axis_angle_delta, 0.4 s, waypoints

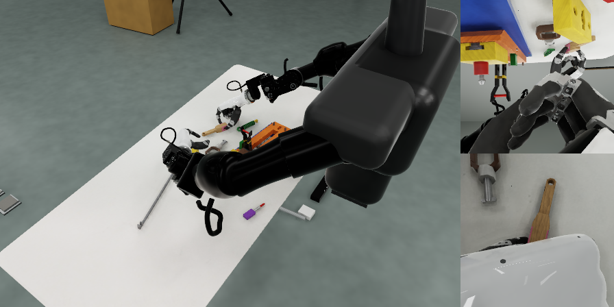R 547 -116 10, 11 56 -82, 98 -18 1, 18, tips -36 125 220, -31 160 204, -40 120 158, -60 125 150, -80 130 142. L 476 93 118, -12 -95 -29, 99 -14 5, 34, tips 36 120 223, 31 170 207, 41 123 159, 61 128 151, 82 134 144. Camera -118 796 841, 43 -62 -65, -82 -57 0

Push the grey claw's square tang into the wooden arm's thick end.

right position: 0.1 -0.2 10.6; rotation: -0.11 -0.86 -0.49 0.2; gripper: 0.0
left position: 0.0 0.0 0.0; gripper: 4.0; thumb: 0.0 0.0 0.0; index: 0.0 0.0 0.0
